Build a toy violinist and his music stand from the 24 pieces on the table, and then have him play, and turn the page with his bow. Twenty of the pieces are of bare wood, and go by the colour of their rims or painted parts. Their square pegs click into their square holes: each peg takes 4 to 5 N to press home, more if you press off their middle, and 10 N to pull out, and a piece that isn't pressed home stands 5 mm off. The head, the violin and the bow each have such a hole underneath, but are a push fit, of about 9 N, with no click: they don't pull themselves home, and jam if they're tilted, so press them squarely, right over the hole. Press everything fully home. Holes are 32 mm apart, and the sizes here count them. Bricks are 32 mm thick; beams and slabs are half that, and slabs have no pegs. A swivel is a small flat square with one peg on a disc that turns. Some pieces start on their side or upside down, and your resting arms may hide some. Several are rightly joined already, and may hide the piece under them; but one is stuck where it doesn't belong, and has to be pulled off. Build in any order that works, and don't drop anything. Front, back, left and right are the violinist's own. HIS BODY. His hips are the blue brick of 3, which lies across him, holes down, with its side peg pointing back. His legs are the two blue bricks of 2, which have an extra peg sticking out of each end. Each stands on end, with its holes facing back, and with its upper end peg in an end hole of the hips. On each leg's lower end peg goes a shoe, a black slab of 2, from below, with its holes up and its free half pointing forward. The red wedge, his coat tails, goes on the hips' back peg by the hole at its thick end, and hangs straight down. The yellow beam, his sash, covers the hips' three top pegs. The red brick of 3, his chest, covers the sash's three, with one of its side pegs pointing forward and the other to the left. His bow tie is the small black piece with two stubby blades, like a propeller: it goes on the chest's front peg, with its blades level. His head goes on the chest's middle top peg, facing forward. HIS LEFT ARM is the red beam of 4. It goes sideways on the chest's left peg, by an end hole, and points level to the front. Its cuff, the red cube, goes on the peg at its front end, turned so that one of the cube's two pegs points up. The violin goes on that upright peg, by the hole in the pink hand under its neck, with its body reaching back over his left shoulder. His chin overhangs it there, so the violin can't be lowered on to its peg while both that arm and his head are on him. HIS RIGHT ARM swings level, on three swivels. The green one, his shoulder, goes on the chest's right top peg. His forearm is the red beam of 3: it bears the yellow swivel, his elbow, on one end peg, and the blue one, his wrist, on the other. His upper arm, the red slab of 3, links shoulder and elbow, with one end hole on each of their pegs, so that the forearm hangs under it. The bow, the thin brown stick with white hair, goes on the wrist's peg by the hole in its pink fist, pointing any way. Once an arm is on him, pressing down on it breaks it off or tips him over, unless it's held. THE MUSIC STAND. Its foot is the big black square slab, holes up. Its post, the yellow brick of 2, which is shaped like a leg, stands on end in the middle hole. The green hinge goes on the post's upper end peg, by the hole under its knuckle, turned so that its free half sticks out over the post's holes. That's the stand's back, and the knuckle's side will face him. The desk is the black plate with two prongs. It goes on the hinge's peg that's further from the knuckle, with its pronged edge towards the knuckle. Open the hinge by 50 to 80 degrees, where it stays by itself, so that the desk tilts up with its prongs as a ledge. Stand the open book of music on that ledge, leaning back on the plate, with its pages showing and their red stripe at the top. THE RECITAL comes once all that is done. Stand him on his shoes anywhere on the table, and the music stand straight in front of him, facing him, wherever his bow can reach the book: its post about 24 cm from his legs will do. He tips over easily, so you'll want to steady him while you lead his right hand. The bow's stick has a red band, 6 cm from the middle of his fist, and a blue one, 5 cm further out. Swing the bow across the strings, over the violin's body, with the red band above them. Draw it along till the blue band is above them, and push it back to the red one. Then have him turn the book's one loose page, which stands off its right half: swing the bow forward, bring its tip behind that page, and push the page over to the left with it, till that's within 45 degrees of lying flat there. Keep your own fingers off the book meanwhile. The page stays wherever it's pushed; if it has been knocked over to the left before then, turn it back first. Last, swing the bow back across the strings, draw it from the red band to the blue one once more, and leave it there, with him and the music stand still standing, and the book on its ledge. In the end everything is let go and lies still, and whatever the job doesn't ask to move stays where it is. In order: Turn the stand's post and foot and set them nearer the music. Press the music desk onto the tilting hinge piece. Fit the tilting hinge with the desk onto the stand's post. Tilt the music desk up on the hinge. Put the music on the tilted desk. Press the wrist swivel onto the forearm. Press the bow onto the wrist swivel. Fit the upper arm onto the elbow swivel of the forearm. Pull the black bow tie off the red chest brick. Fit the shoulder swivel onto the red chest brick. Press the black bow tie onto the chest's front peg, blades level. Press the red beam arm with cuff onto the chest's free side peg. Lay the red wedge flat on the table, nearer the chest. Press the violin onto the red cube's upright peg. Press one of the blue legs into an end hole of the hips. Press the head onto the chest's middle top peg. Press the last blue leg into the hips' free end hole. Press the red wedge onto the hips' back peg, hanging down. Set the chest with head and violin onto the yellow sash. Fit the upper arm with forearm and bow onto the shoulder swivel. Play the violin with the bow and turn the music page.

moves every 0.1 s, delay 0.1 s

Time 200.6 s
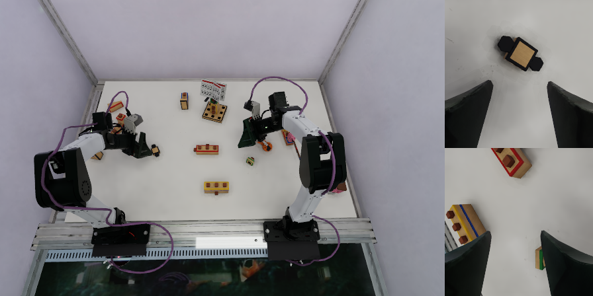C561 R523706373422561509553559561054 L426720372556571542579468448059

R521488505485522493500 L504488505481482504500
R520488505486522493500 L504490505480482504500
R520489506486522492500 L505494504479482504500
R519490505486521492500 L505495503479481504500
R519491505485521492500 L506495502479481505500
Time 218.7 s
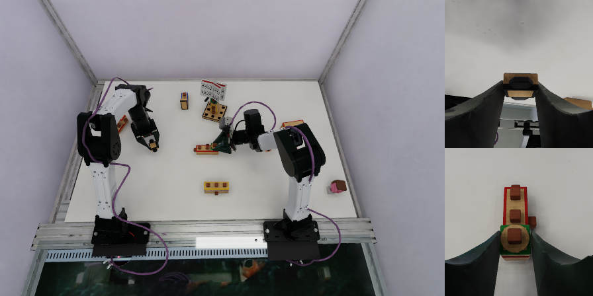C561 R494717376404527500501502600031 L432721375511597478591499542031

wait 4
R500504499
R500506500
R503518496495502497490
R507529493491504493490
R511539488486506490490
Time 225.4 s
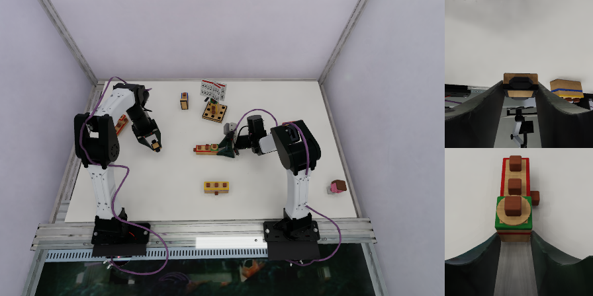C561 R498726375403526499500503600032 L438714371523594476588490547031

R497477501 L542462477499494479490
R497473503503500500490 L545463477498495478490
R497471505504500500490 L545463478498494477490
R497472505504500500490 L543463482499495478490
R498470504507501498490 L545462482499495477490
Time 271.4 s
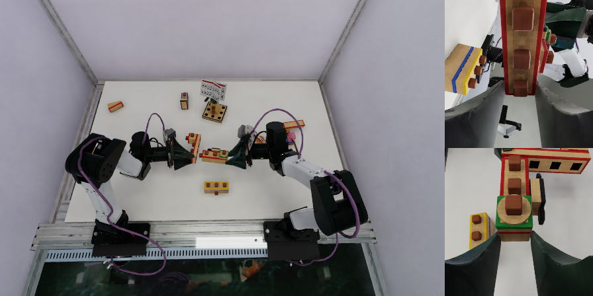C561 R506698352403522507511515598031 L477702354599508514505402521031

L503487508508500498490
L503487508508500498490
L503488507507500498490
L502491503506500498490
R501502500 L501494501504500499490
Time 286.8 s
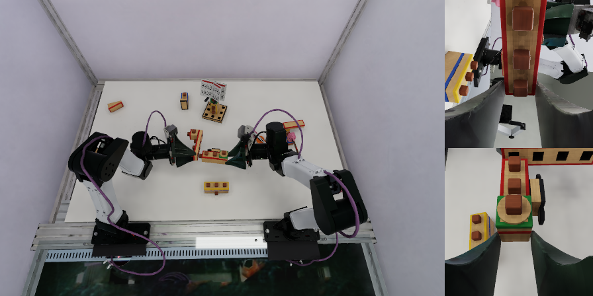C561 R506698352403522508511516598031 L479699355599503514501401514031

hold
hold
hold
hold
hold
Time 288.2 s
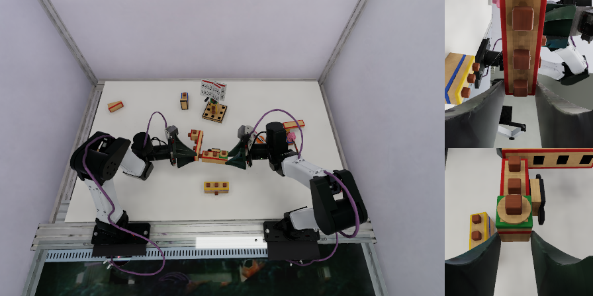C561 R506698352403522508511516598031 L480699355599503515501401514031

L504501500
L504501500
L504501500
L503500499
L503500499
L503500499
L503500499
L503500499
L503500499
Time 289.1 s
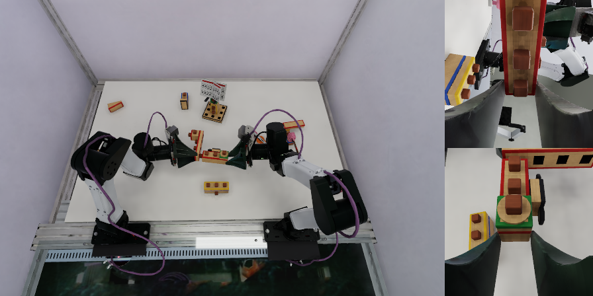C561 R507699352403522508512516598032 L480700355599503515501401514031

L502500499
L502500499
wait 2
R499498500
R499498500
R499498500
R499498500 L501500500
R499498500
R499498500 L501501500
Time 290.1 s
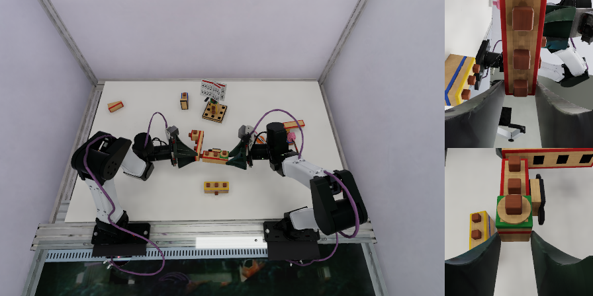C561 R507699352403522508512517598032 L480700355599503515501401515031

R499498500
R498498501 L501501500
R498497501 L501502500
R498497501 L501502499
R499497501 L501502500
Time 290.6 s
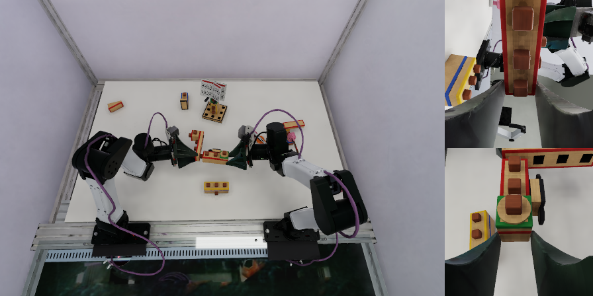C561 R507699352403522508512517598032 L480700355599503515501401514031

R499497501 L501501500
R501498503 L498501503
R500498502 L498501503
R500498502 L498501503
R500498502 L498501503
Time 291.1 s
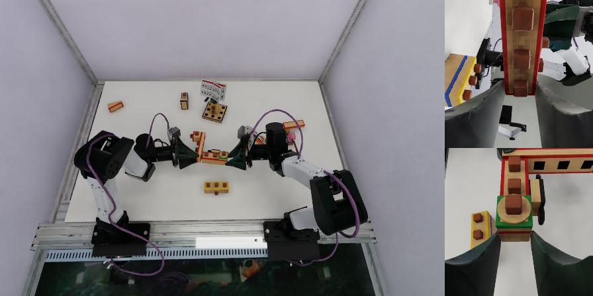C561 R506699351403522507511517598032 L481701354599503514501401514031

R500498502 L498501503
R500498502 L498501503
R500498502 L498501502
R500498502 L498501502
R500498502 L498501502
R500498502 L498501502
R500498501 L499501502
L499501501
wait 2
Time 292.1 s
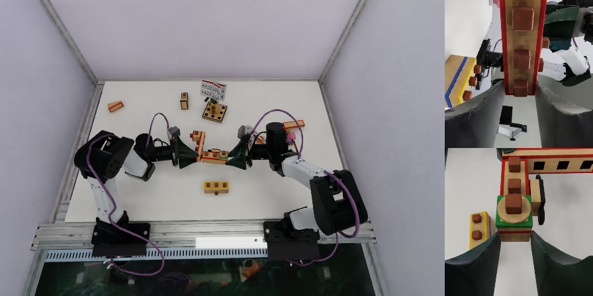C561 R507699352403522508511516598032 L481701354599503515501401514031

hold
R500500500 L502501500
L505500500
R497497500502499501490 L508499497500502499490
R494494499504497502490 L510499493500503499490
R492491498505496502490 L512499490500505499490
R490488497507494503490 L514498487501506499490
R490488497506495503490 L512497487501505499490
R490488498506495503490 L512497488501505500490
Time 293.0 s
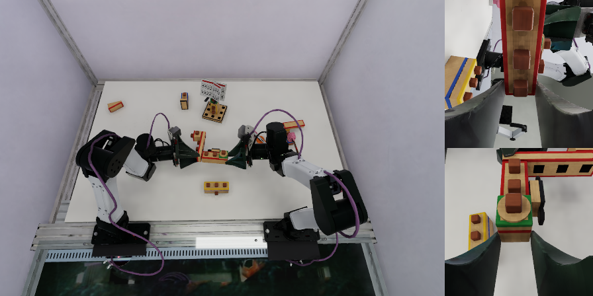C561 R507698352403522508512515598032 L482701354599503514501401513031

R493492498504496502490 L509497491500504500490
R495495499503497501490 L507498493500503500490
R497497499502498501490 L505498495500501500490
R499499499501499500490 L504498497
R500501499499500500490 L502499499499500500490
R502504500498501499490 L500499501499499500490
R503504500 L500499502
R502504499
R502504499
R501504498
R501504498
R501504498
R501504498
R501504498
R501504498
R501504498
R501504498
R501504498
R501504499
R501504499
R501503499
R501503499
R501503499
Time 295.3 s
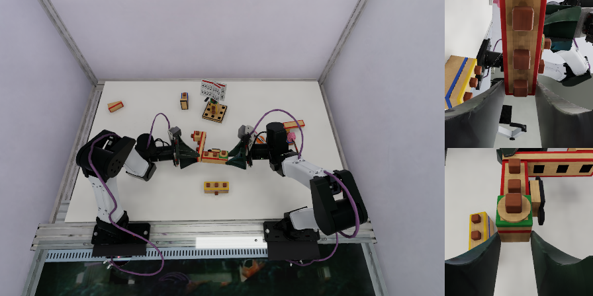C561 R507698352403522508512516598032 L482701354599503514501401514031

R500502499
R500502499 L499498501
R500502499 L500498501
R500502500
R500502499
L500498501
R500502500
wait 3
L501499499500499497490
R500501500 L503499498500499495490
R497497499502499501490 L506499495500501495490
R493493498503497502490 L509499490502503496490
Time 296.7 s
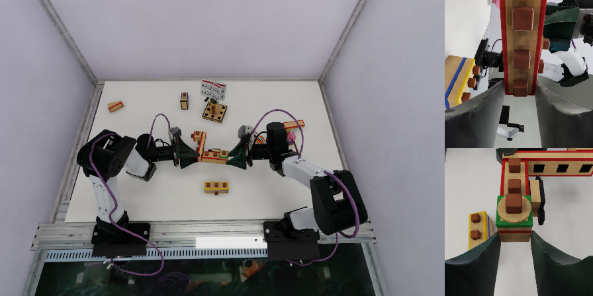C561 R507699352403522508512516598031 L482701355599502514500401516031

R490489497505495503490 L511498486503506497490
R487486496507493504490 L514498482503508497490
R487486497507494504490 L514498483503507497490
R488487498507494503490 L513498484503506497490
R488487497507494503490 L513498484503507497490
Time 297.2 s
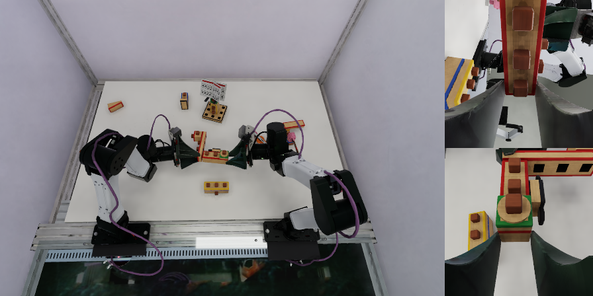C561 R507699352403522508512516598031 L482701355599501515498401516031

R488487496507494504490 L513499482503508497490
R487486496507493504490 L513499482503508497490
R487486495507493504490 L513498481503508497490
R487486496507493504490 L513498482503508497490
R487485496507493504490 L513498483503507497490
R487486496507493504490 L513498483503507497490
R488486496507494504490 L513499483503507497490
R490490497505495503490 L510499486502506498490
R493493498504497502490 L508500489502504498490
R495495498502498501490 L506500491502503498490
R496497499501499501490 L504500493502502498490
R497498499 L503500495502502498490
R499500499499500500490 L502501497501501498490
R501503500498501499490 L500501499501499498490
R502503500 L499501499
R502503500
R501503500
R501503499
R500503499
R501503499
R501502499
R501502500
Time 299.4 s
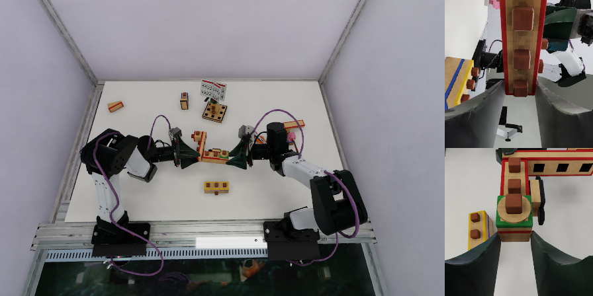C561 R507699352403522508512516598031 L482701355599500515498401516031

hold
hold
L500498500503499498490
L500497499503500498490
L500497499503500498490
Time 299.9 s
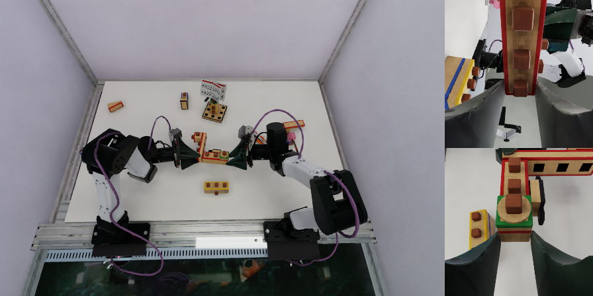C561 R507699352403523508512517598031 L483702354599501515498402518031

L500497500503500498490
L500497500503500498490
L500497500503500498490
L500497500503500498490
L500496500503500498490
L502497499501501500490
R500499500 L504498499500501501490
R500496500 L503496499
R500494500 L502494500
R500491500 L502490500
R500487500 L502487500
R500483500 L502483499
R501482499 L502482498
R500483498 L502484497496502502490
R500485497497500500490 L503487495494503503490
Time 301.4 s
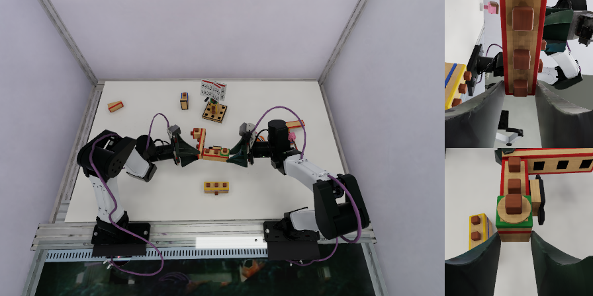C561 R508695353403522509513514598031 L483697356598498518496401513031

R500488496496500499490 L503490495493504504490
R500488496495500499490 L503491495493504504490
R500490496495500500490 L503492495493504504490
R500491496496501500490 L503493495493504504490
R500494496496501500490 L503496495493504504490
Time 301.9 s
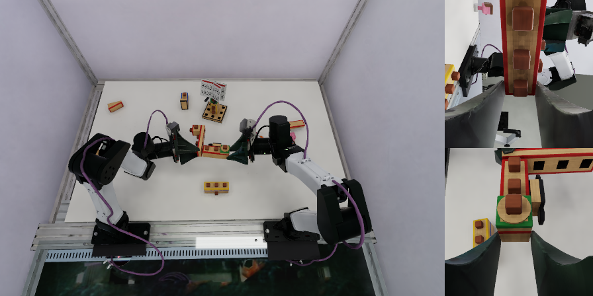C561 R507690353403522509512513598031 L483692356598497519495401512031

R500495496496501500490 L503497495493504504490
R500497497496501499490 L503499495493504504490
R500498497496501499490 L503500496493504504490
R500498497496501499490 L503501496494504504490
R500499497496501500490 L503501496494504503490
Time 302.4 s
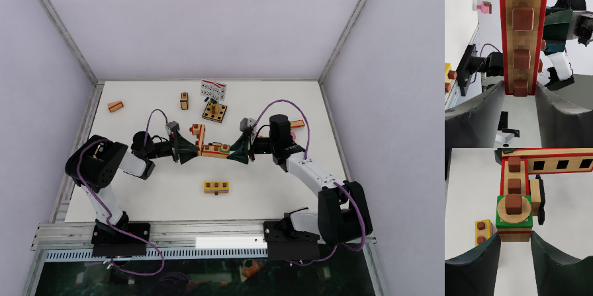C561 R508689353403522509512514598031 L483691355598498518495401513031

R500499498497501500490 L503501496494504503490
R500501498497500500490 L503504497494504503490
R500502499 L503505498494503503490
R500502499 L503506498495503503490
L502505499496502502490
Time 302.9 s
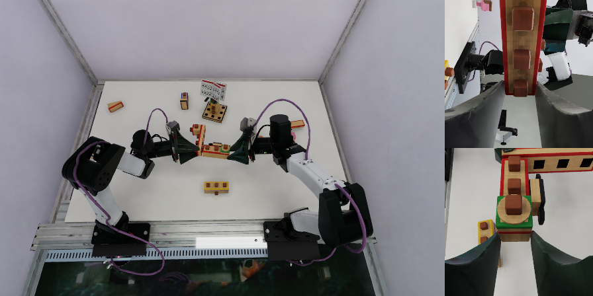C561 R508688352403523509513516598032 L483690355599499517497401515031

L502505499496501502490
L502504500497501501490
L501504500
R499499501 L501503500
R499498501 L501502500
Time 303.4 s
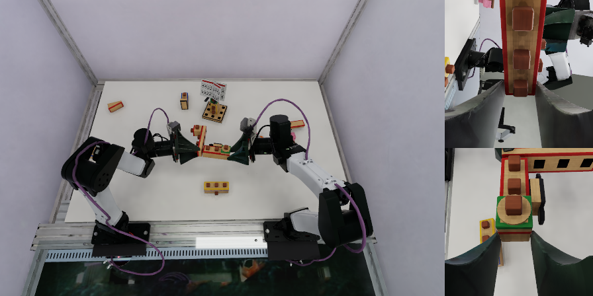C561 R508689352403523509513518597031 L483690355599501515498402518031

R498498501 L501502500
R499498501 L500502500
R499498501 L500502500
R499498501 L500502500
R499498501 L501502499
R499497501
R499497501
R499497501
R499497501
R499499501501500500490 L500501501500501503490
R500500500 L499499503500503505490
L500499502500503505490
R498498498 L499498499500503504490
R497497497 L499498497
R496496497502498501490 L499498497
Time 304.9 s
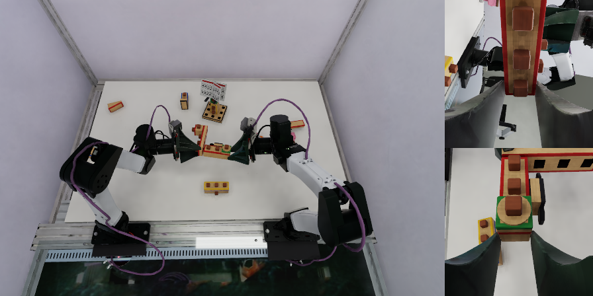C561 R508690352403524510515519597031 L484691356599505513502402518031

R496495497502498502490 L499498496
R496495497503497502490 L499498496501502501490
R495494497503497502490 L500498495
R495494497504497502490 L500498495
R495494497504497502490 L500498495
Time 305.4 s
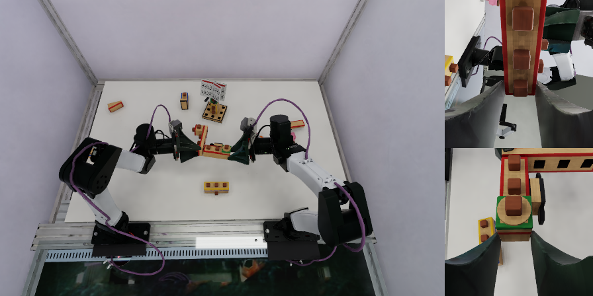C561 R508690352403524510515519597031 L484691356599505512503402519031

R495494497504497502490 L500498495
R495494497504497502490 L500498495
R495494497503497502490 L500498495
R496494498503497502490 L500499496
R497494498503498502490 L499499497
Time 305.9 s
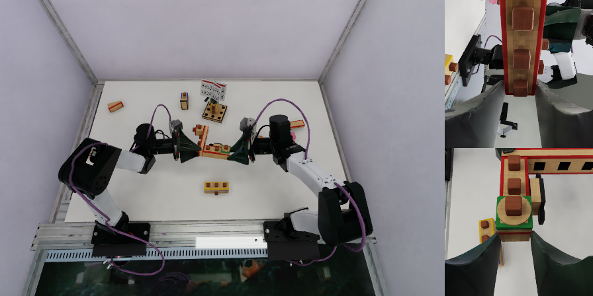C561 R508689352403524509514519597031 L484691355599506512503402518031

R497495498503498502490 L499499497
R497494498503498502490 L499499497
R497494498503498502490 L499499497
R497494498503498502490 L499499497
R497494498503498502490 L499499497
R497494498503498502490 L499499497
R497494498503498502490 L499499497
R497494498503498502490 L499499497
R497495498503498502490 L499499497
R495494499504497502490 L503499495500502500490
R494492499504497502490 L507499493500504501490
R493491499505496502490 L507499492500504501490
R492490499506496503490 L508499491500505501490
R491488498506495503490 L508499490500505500490
R490487498507495504490 L509499489500505500490
R490486498508495504490 L509499489500505500490
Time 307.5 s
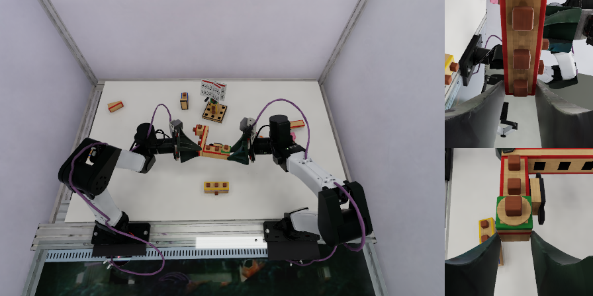C561 R508690352403524509514519597031 L484691355599506511504402518031

R491486498507495504490 L509499489500505500490
R491486498507495504490 L509499489500505500490
R491486498507495504490 L509499489500505500490
R492489499506496503490 L507499491500504500490
R494492499505497502490 L505499494500503500490
R496494499503498502490 L503499496500502500490
R498496499502499501490 L502499498500501500490
R498497499 L502499498
R499499500501500500490 L500499500500500500490
R501501500500500500490 L499499501
R501502500499501500490 L498499502500499500490
R502502500 L498499503
R502502500 L498499503
R502502500 L498499503
R502502500 L498499503
R502502500 L498499503
R502502499 L498499503
R501502499 L498499502
R501502499 L498499502
R501503499 L498499502
R501502499 L498499502
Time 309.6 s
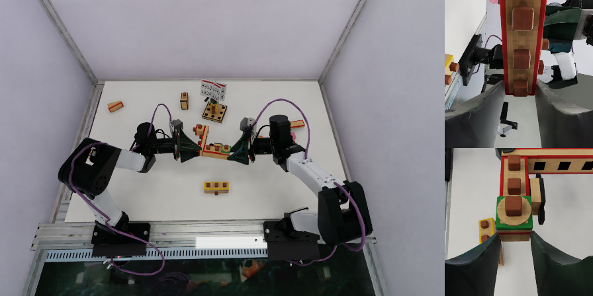C561 R508690352403524509514520597031 L484691356599506511504402518031

R501502499 L498499502
R501502499 L498499502
R501502499 L498499501
R501502499 L499499501
R501502499
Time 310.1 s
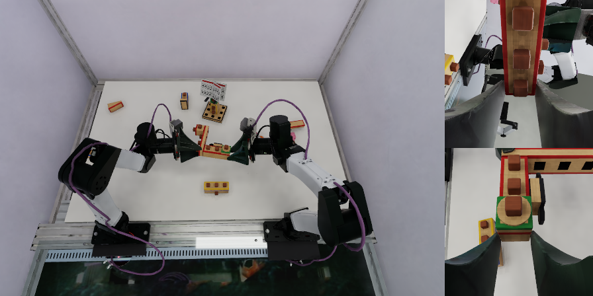C561 R508690352403523510514519597031 L484691356599506511504402518031

R501501499
R501501500
R500500500500500500490 L501500501500500501490
L501500501500501501524
L501500501500500501524
L501500501500500501523
R499497502 L500504498
R499496502 L499506498
R499496502 L499506498
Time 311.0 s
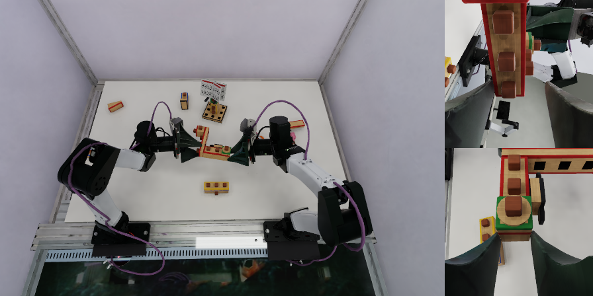C561 R508691352403524509515521597031 L484689356599506511504401516054

R499496502 L499506498
R499497502 L500505498
R499497502 L499505498
R499497502 L500505498
R499497502 L499505499
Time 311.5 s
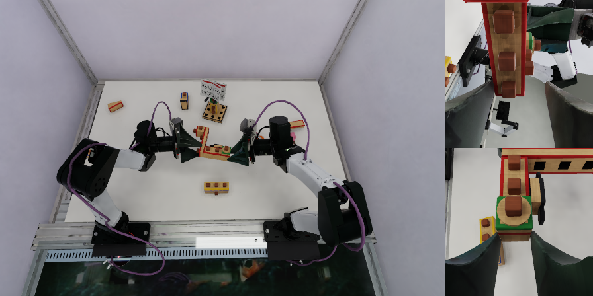C561 R508691352403524509515521597031 L484689356599506511504401517054

R499497502 L500505499
R499497502 L499505499
R499497502 L500504499
R499497502 L500504499
R499497502 L500504499
R499497502 L499504499
R500497502 L499503499
R500497502 L499503499
R500497502 L500503499
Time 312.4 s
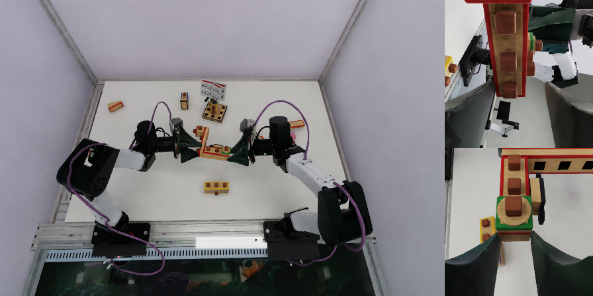C561 R508691352403524509514521597031 L484690356599507511505402517054

R500497502 L500503499
R500498502 L500502500
hold
hold
hold
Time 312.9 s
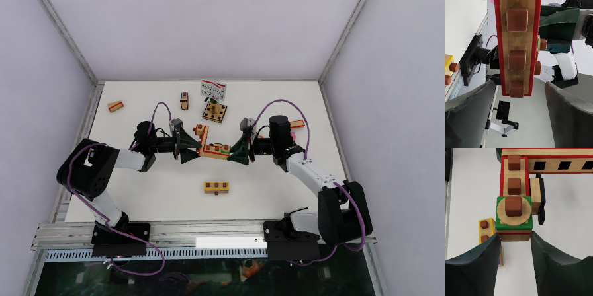C561 R508690352403523510514519597031 L484690356599507511505402517054

hold
R500501499 L496501500
R499501499 L492501499
L487500498
L483499497
R499501498 L480496496
R499501498 L479493493502503499500
R511509502502504500490 L477491495504498500500
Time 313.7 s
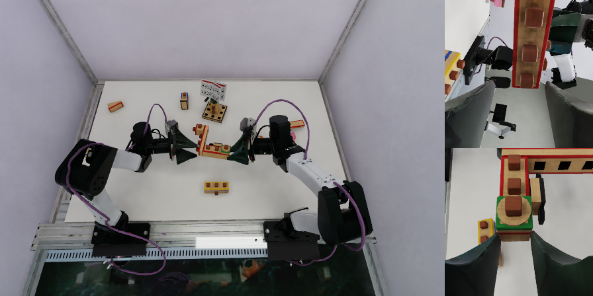C561 R508690352403523510514519597031 L479692357599509513506402521054

R524518506504509500490 L475490497506494501500
R532529510506512499490 L477492502508491502500
R535536511508512498490 L480493506509489503500
R531536512512510497490 L483496511509487505500
R520525509511506497490 L488498508507490504500
